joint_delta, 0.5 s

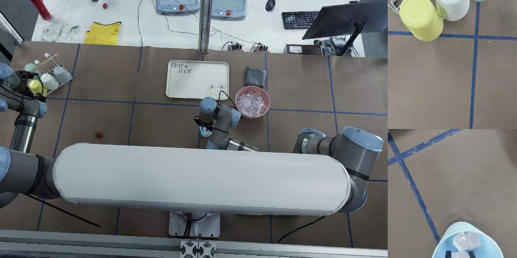R joints 28 -44 86 -92 109 95, 433 -36 72, 1 0 -100, -44 -90 0, 23. L joints -91 -86 -95 -86 -136 0, 457 840 230, -4 1 -100, 6 -100 -1, 88. Camera -173 14 1633, 36 1 -93, 4 -100 1

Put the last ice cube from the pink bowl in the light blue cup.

R501499495505503502515
